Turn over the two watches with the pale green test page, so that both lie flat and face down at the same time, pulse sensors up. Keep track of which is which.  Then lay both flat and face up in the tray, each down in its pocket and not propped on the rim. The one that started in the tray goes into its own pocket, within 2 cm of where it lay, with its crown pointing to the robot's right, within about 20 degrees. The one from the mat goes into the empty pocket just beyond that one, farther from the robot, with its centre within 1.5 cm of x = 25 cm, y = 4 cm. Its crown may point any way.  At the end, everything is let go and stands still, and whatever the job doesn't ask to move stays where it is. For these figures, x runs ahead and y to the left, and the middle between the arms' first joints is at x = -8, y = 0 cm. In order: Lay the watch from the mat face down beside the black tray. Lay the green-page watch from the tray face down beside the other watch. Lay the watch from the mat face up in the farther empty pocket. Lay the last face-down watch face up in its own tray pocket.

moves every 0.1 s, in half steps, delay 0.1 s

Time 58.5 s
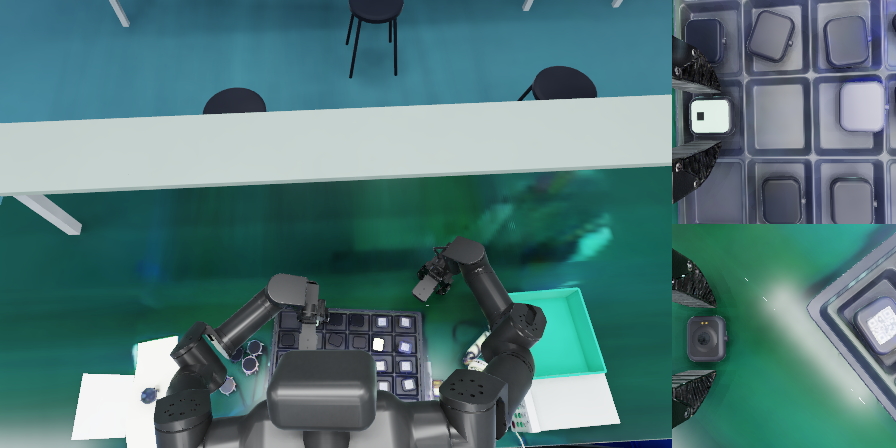C565 R578851355500600500425500566056e592741288 L481848325500600500400500506043e423756279

R500506500 L498486500e484492505
R500504500 L496488504
R500506502 L498488502
R500508500 L500486500
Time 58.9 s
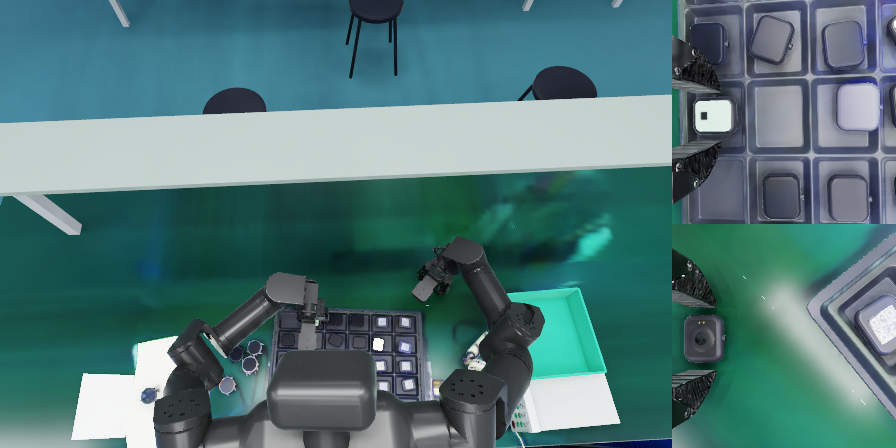C565 R578853355500600500425500566056e591741289 L481846324500600499400500506043e421755280

R500506500 L500488502
L500492502
hold
hold
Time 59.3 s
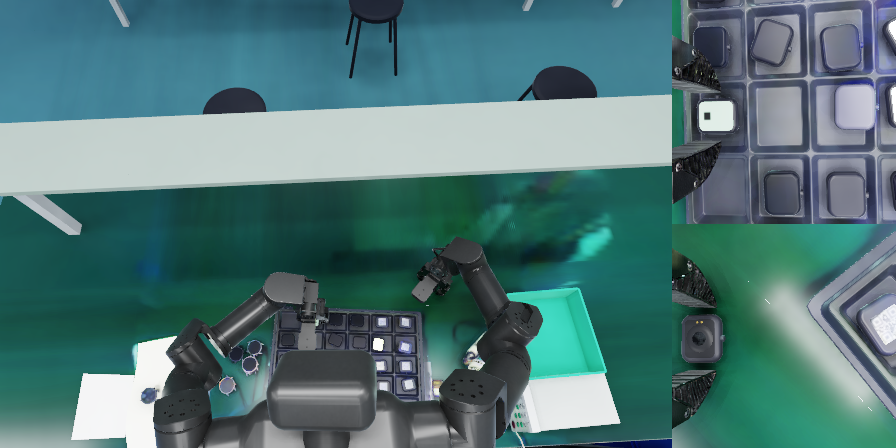C565 R578853355500600500425500566056e590742290 L481844324500600500400500506043e421755280

hold
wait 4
R500500500500500500475 L502498500500498496509
R500500500500500500475 L502496498500498494509
R500500500500500500481 L504484496499496482507
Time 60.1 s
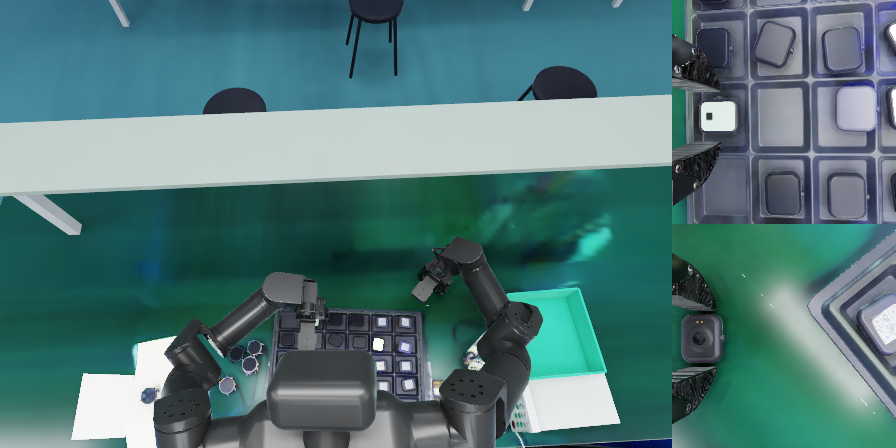C565 R578853355500600500425500566047e590742290 L481843325501600500400501505047e419755279

R500500500500500500489 L510474495499496472500
R500496500500500500489 L506468496500494466500
R500492500500500500489 L512462493498492462500
R498472498500502502490 L506462492498492462500
